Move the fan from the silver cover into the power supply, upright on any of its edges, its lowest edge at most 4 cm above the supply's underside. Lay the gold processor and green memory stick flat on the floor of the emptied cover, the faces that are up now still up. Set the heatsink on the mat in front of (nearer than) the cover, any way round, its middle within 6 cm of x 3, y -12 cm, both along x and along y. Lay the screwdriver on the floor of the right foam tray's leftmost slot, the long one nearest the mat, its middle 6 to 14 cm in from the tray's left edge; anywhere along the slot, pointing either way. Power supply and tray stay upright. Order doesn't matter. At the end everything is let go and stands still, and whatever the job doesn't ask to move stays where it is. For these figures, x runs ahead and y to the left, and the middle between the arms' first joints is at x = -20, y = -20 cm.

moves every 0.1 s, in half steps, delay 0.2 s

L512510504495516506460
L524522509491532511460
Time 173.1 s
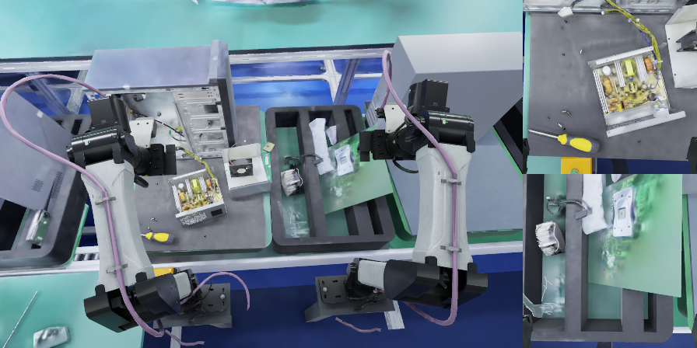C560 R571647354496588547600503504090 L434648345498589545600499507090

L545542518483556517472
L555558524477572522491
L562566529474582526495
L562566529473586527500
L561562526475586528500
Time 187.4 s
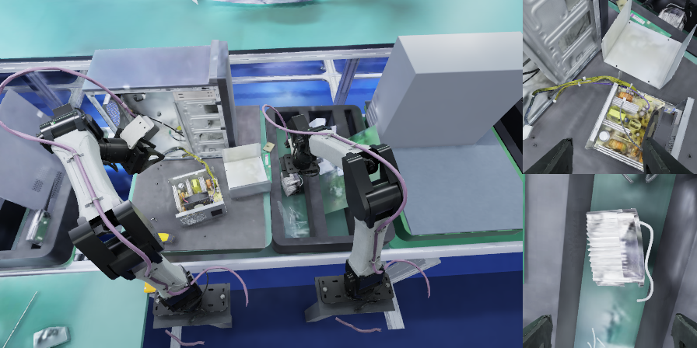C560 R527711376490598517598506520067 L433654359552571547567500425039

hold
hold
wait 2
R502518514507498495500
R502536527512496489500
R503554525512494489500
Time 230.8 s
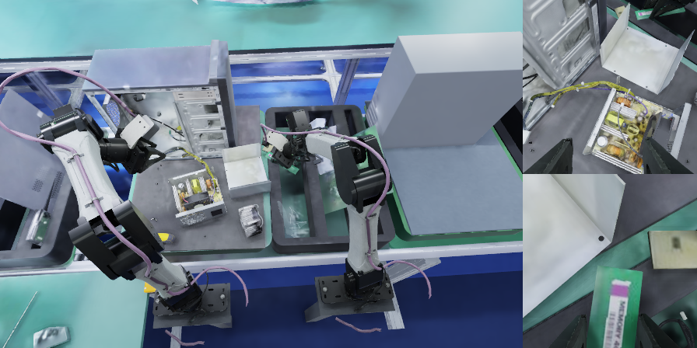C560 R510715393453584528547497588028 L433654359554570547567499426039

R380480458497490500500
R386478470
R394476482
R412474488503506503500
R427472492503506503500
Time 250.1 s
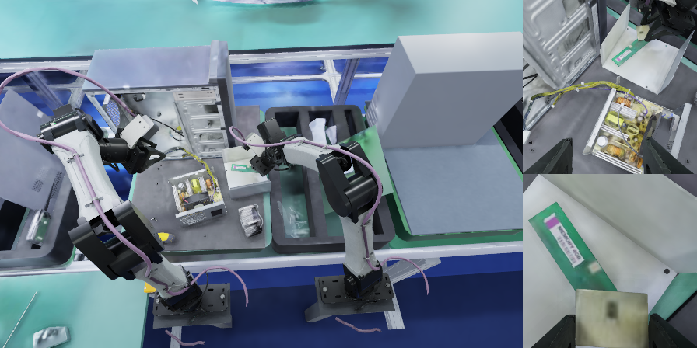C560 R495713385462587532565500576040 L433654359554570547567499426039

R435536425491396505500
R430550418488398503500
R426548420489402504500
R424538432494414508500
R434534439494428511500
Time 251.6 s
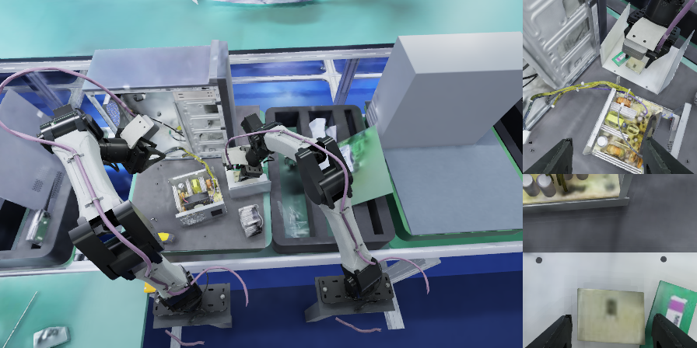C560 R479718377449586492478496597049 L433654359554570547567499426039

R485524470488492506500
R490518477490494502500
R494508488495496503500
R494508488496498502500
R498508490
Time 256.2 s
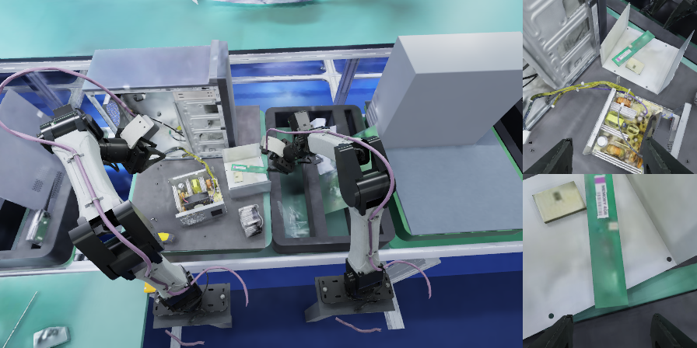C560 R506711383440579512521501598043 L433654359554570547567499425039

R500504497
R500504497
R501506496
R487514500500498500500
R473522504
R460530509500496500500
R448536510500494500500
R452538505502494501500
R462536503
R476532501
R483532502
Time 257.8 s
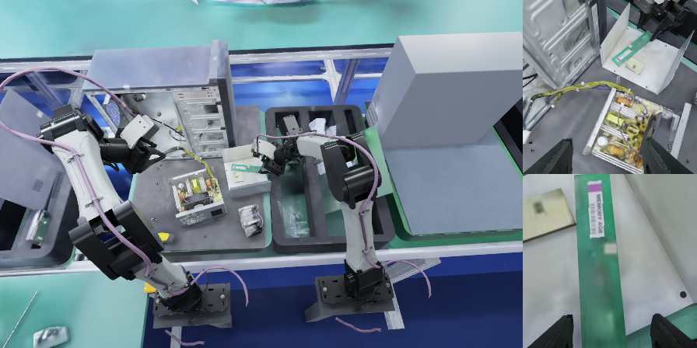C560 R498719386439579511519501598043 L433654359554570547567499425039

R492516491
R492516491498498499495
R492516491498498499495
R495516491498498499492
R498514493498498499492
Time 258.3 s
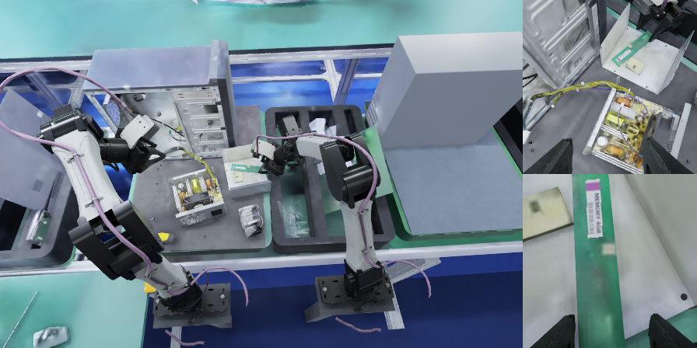C560 R498720386439578511519501598040 L433654359554570547567499425039

R502510494498500499492
R503506497498500499492
R504506495498500499492
R504506495497500500492
R504506495498500499492
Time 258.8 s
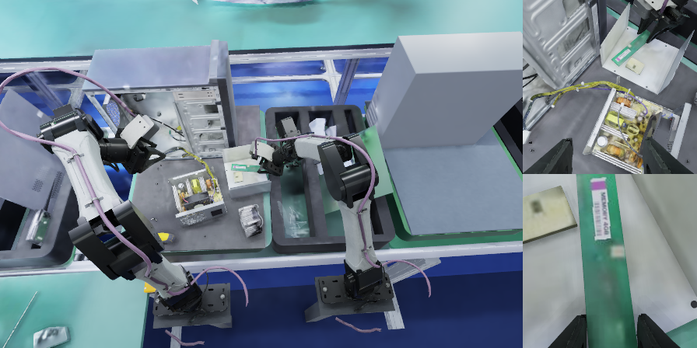C560 R497721385439578511518500598028 L433654359554570547567499425039

R504506495498500499495
R504506495498500499506
R504506495
R504506495
R504506495
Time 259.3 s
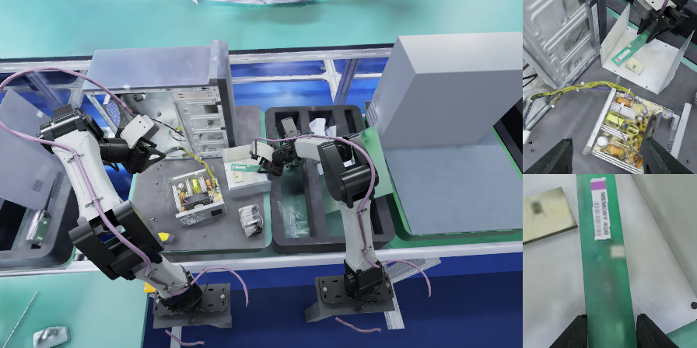C560 R497721385438578511518500598027 L433654359554570547567499425039

R504504495
R504504495
R504504495
R504504495
R504506495
R504504495
R504504495
R504504495
R504504495
R504504495
R503500497
R501496498497500497500
R493494499
R487494500
R479492504
R471492507498496499500
R471498505
R478502502
R486502499
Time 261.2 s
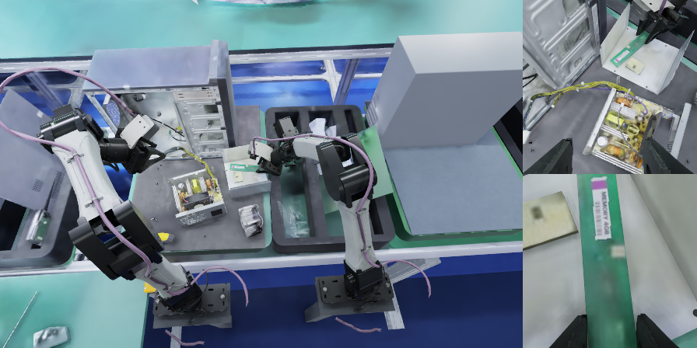C560 R495721386439579510517501598027 L433654359554570547567499425039

R490502500
R490502500497500500514
R490502500497500500512
R490502500497500500508
R490502500
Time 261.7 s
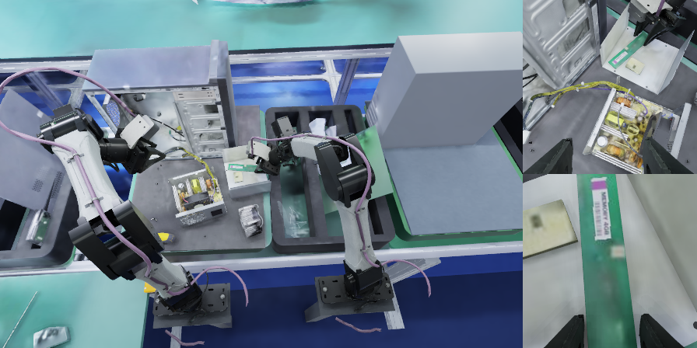C560 R494721386439579510517500599035 L433654359554570547567499425039

R491502498
R494502498
R498502496
hold
hold
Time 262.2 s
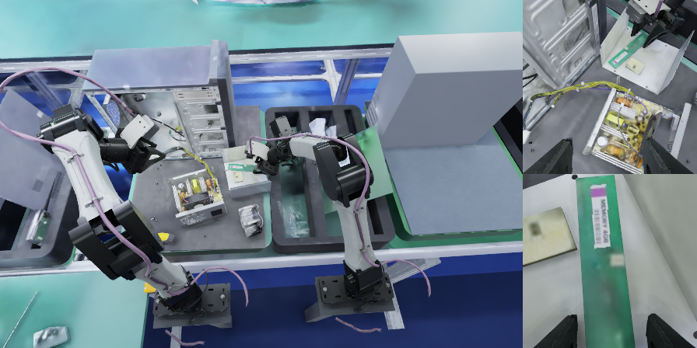C560 R493721386439578510517501599038 L433654359554570547567499425039

hold
R501492496 L486512499498480499500
R501484496498500499500 L473526499496458499500
R502474494496498499500 L468546482488434493500
R505464494 L463552470482416491500
R512444494 L458558463479406488500
R518426497 L453562465477400487500
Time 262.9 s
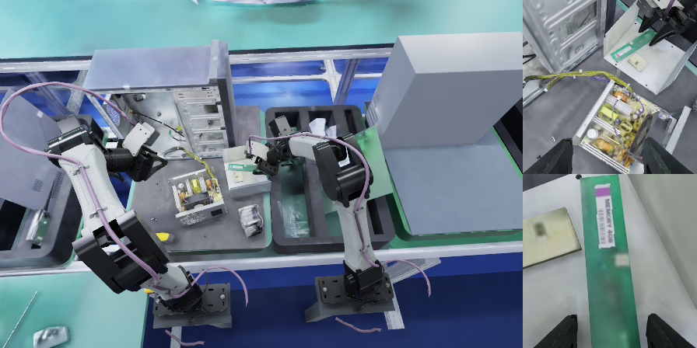C560 R493721385440580508517503599038 L433660355548571552579491439039

R549406490506496505500 L449566467477396487500
R574386488511496506500 L447568467476394486500
R599374495517500508500 L445566466477394487500
R611372502519504508500 L445564463477392487500
R615382484516524505500 L446564462476392488500
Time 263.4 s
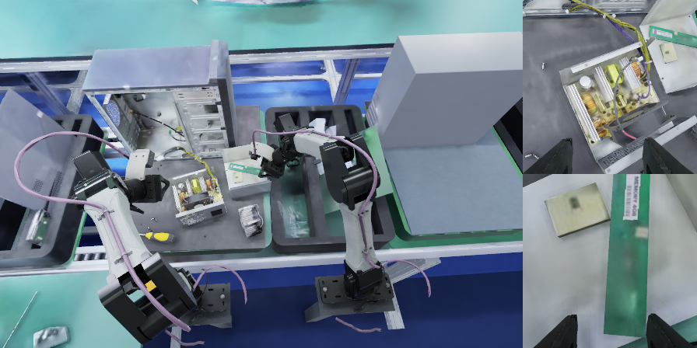C560 R500715380443582502517510598038 L430675344524578558597475494039

R620392463509540502500 L448564459478392490500
R627394440504560498500 L450566460478394490500
R633392443502576494500 L453566457478394490500
R640396443502586491500 L453566457479394491500
R644402441499590489500 L454564455481394492500
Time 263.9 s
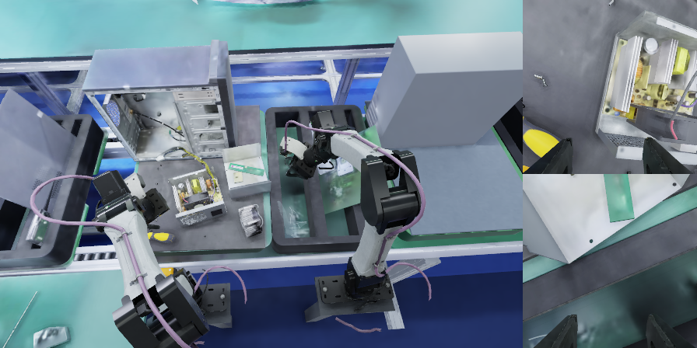C560 R524700371447584513539510591038 L425689334500588548578470554039

R645410437496592489500 L458564456481398492500
R646416433496592489500 L461564456479402491500
R646420427494592488500 L465556464481420495500
R645422424494590488500 L471546469484436497500
R644420426494590488500 L475524483492458504500
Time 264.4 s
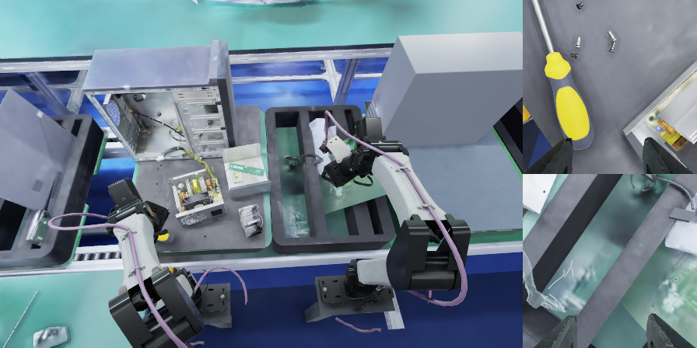C560 R551683358468589534583509555038 L422703325488595529533476592039

R643410430500588487500 L478512490495472506500
R632406441506580487500 L481506495497484507500
R619412447507572485500 L482506493497488507500
R588430460507554488500 L484504495497492507500
R567442471509540489500 L484504495498494509500
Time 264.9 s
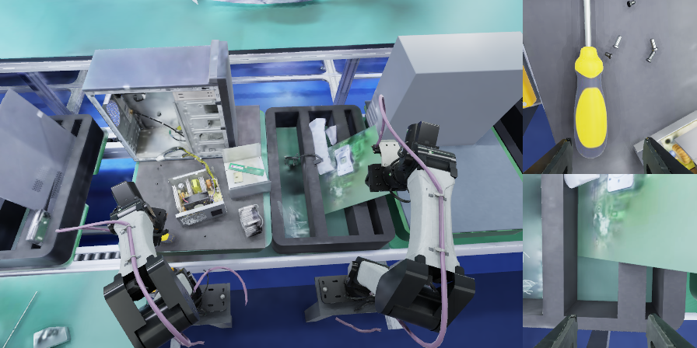C560 R576672346493593537600506506038 L420706323486597522513480597039

R541458484510522490500 L488504496497496507500
R525464494512512492500 L492504494496498505500
R516468503515506491500 L495502496
R516468505516504490500
R517468508516504490500
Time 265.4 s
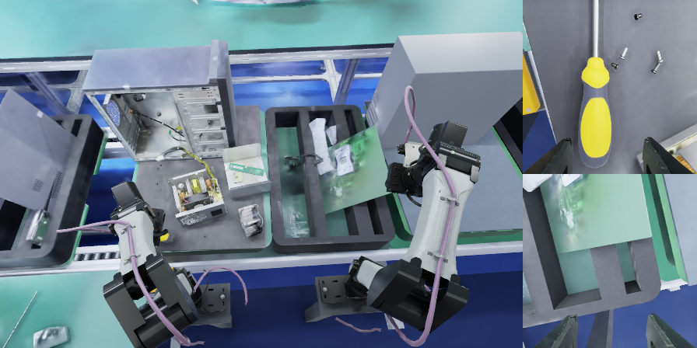C560 R587666340503594534598503481038 L418707322483596520511482598039

R517468508517504491500
R514468508517502491500
R509474508515502491500
R505484509509500495500
R504494508
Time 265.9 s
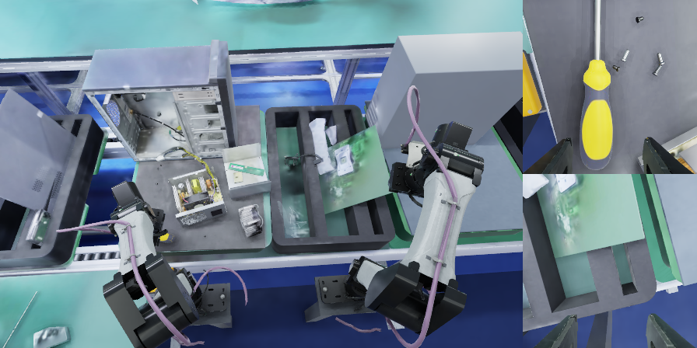C560 R588664339506593537598502479038 L418707322482596520511482598039

R502500507
R502502504
hold
hold
hold
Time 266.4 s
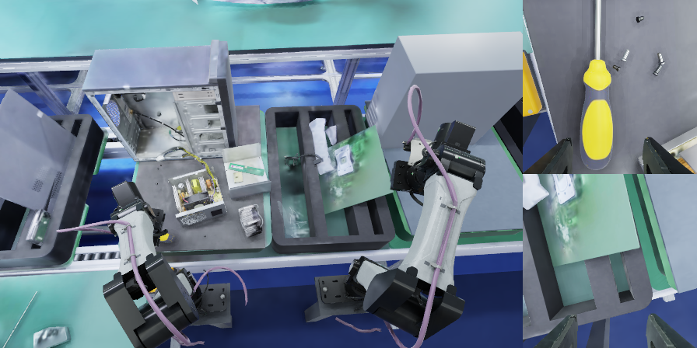C560 R589662340508591540598501479038 L418707322482596520511482598039

hold
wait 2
L500514503504504498500
L499530507505508497500
L498544506504510495500
L494546508505510497500
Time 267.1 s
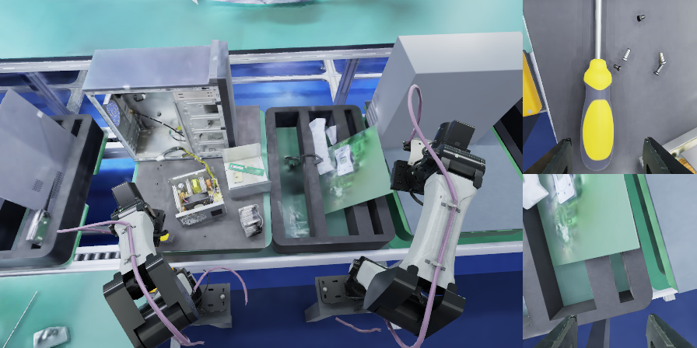C560 R589662341508591540598501479038 L418707322482596520511482598039

L493540512507508498500
L493536515507506501500
L492526517507504501500
L491520518507502503500
L492516514506502502500
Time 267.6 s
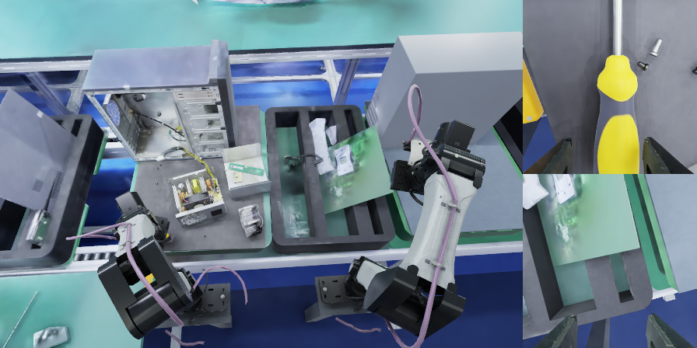C560 R589662341508591540598501479038 L419718320488598518514484598039

L495516509
L497510507
L497504507
L497504507
L497504507
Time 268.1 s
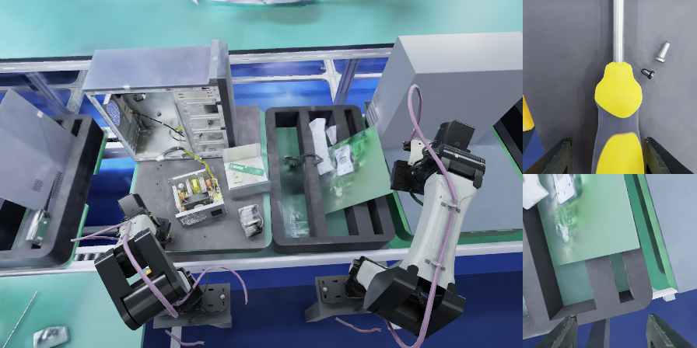C560 R589662341508591540598501479038 L419721321487597519514483598039

L497504507504502501492
L497504507504502501492
L497504507503502500484
L498504506503502500484
L497502503501500498484
L497502503500500500492
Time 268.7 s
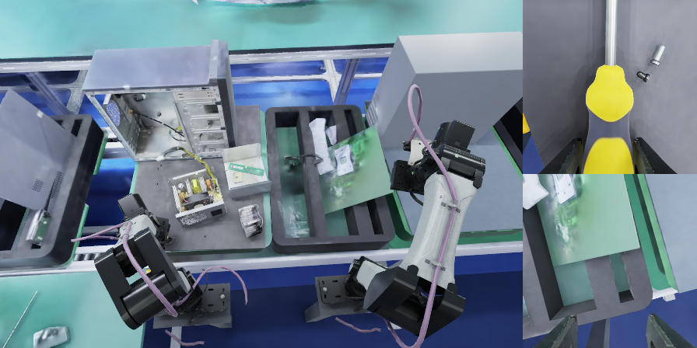C560 R589662341508591540598501479038 L419722321487597520514482597028

L497502503500500500492
L497502503500500500492
L497502503
L497502503
L497502503
L497502503
L497502503
L497502503
L497502503
L497502503
L497502503
L497502503
L497502503
L497502503
L506488492497500497490
L513474480492502494490
L518452474491502492490
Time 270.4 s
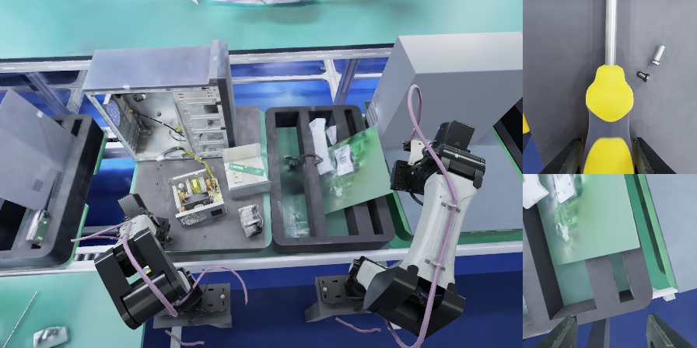C560 R589662340508591540598501479038 L419722321487597520514482597028

L520432472491504492490
L511396483494508495490
L507372488495512496490
L508354491497512497490
L512350489496514499490
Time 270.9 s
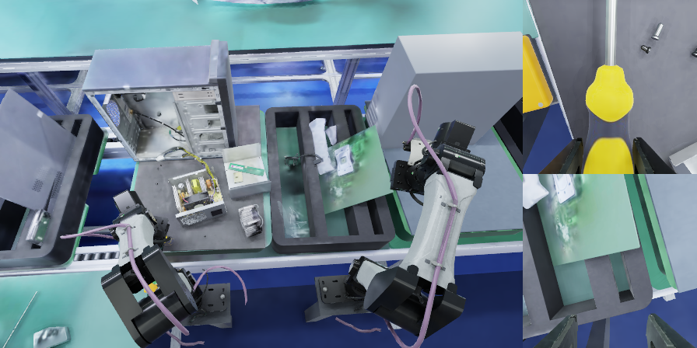C560 R589662340508591540598501479038 L421711319489598516516485598028

L541368497493524499490
L567384510490534500490
L611420525487550500490
L631446531484556500490
L643468535482556501490
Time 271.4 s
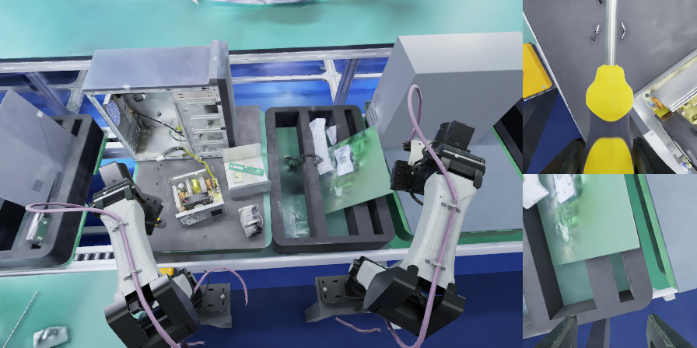C560 R589662340508591540598501479038 L425685324490597520533484593028

L640476540483552502490
L635474546486550504490
L634472551491550505490
L635478549491546505490
L636484548492544504490
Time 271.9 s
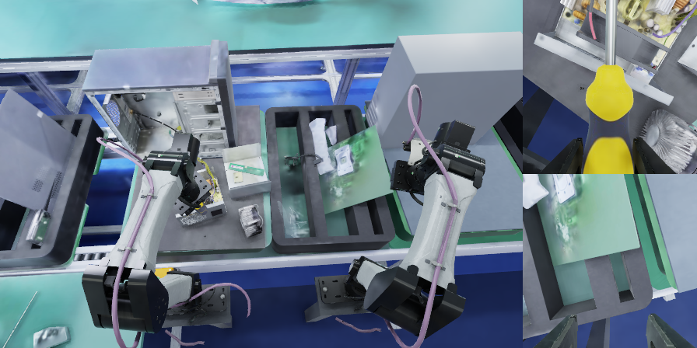C560 R589662340508591540598501479038 L457681334499599512573492568028

L636492545493538505490
L637498543492536504490
L635502539491534505490
L635506536489534504490
L636508535489536504490
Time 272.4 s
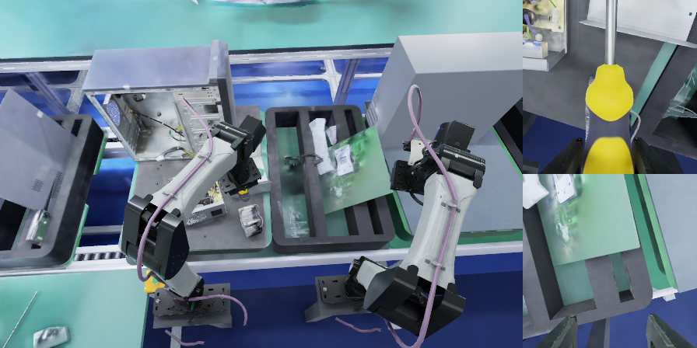C560 R589662340508591540598501479038 L488682345500600506592498539027

L639508534490538502490
L641520541493540499490
L639532547498540496490
L603558534498530496490
L571576521498518499490
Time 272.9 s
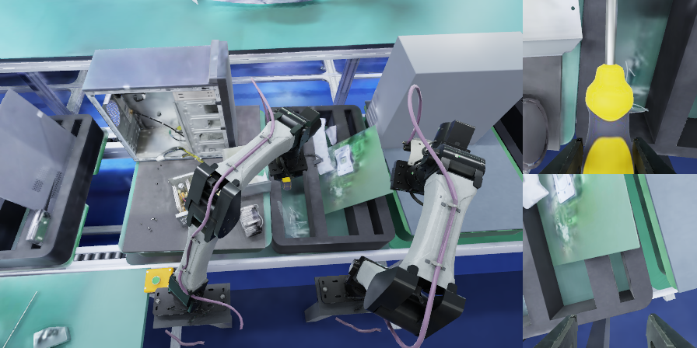C560 R589662340508591540598501479038 L520687357501600503599499515027

L532590502497510500490
L519598502
L505608497498502499490
L505604497500502497490
L509580502503502497490
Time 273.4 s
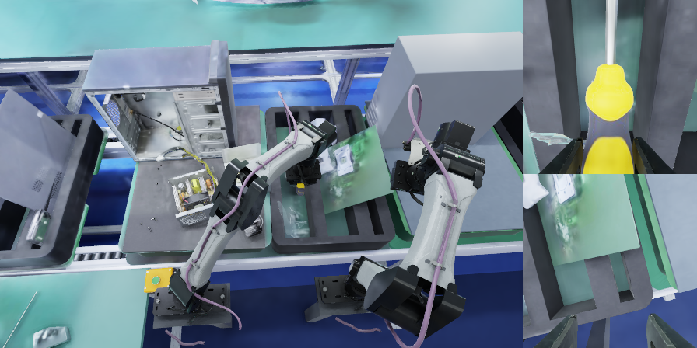C560 R589662340508591540598501479038 L529706359499600500600501506028

L509566502501502498490
L510538503
L510518503
L507504501
L504500498
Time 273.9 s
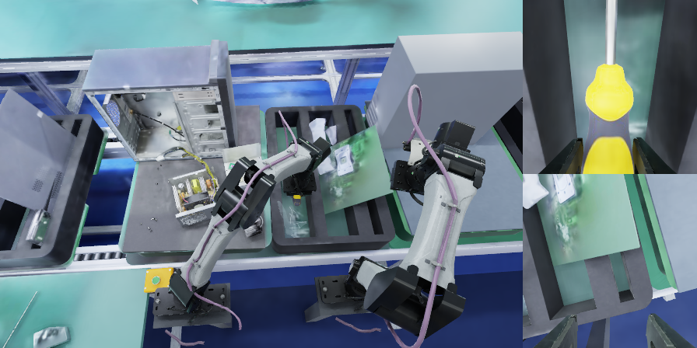C560 R589662340508591540598501479038 L529721358499600499600501506028

L504502495
L502502494
L501500496
L501500496
hold
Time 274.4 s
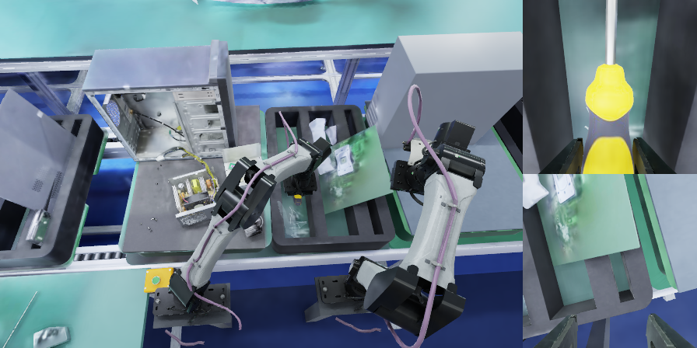C560 R589662340508591540598501479038 L530721359500600500600500505028

hold
hold
hold
L502496501
L502498501
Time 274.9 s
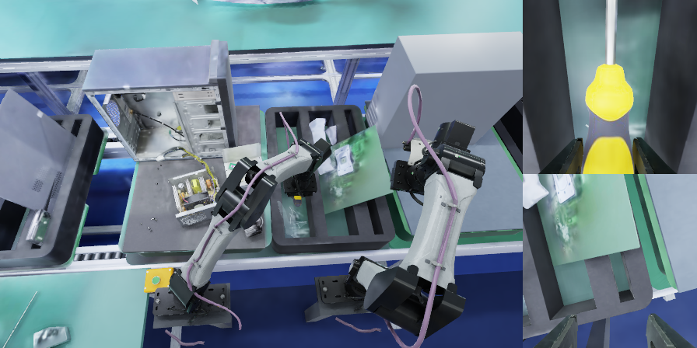C560 R589662340508591540598501479038 L529722358499600499600501505028

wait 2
L506520505503500497490
L510542510504500495490
L510568510
L503588503
L498594496498502499490
